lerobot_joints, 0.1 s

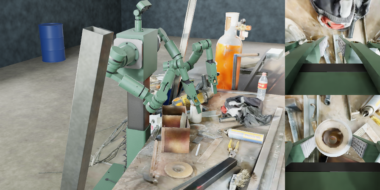R joints 147 -101 19 91 38 -99 -131, 459 -19 128, 30 22 -93, 58 -81 0, 74. L joints -131 -106 134 -93 -9 129 -78, 536 220 191, 18 9 -98, 47 -88 0, 32. Torso joints 355. Base. Camera 721 -1844 892, -31 89 -34, 94 33 0
{"right_j1.pos": 147.2, "right_j2.pos": -101.3, "right_j3.pos": 19.1, "right_j4.pos": 90.5, "right_j5.pos": 37.5, "right_j6.pos": -98.6, "right_j7.pos": -131.4, "right_grip.pos": 86, "left_j1.pos": -130.6, "left_j2.pos": -105.7, "left_j3.pos": 134.2, "left_j4.pos": -93.4, "left_j5.pos": -8.6, "left_j6.pos": 129.1, "left_j7.pos": -77.9, "left_grip.pos": 37, "t1.pos": 355.1, "forward.pos": 0.0, "left.pos": 0.0, "turn_left.pos": 0.0}

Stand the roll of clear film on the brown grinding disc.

{"right_j1.pos": 146.8, "right_j2.pos": -102.0, "right_j3.pos": 21.6, "right_j4.pos": 90.3, "right_j5.pos": 36.5, "right_j6.pos": -100.3, "right_j7.pos": -133.4, "right_grip.pos": 79, "left_j1.pos": -130.6, "left_j2.pos": -105.7, "left_j3.pos": 134.2, "left_j4.pos": -93.4, "left_j5.pos": -8.6, "left_j6.pos": 129.1, "left_j7.pos": -77.9, "left_grip.pos": 37, "t1.pos": 355.1, "forward.pos": 0.0, "left.pos": 0.0, "turn_left.pos": 0.0}
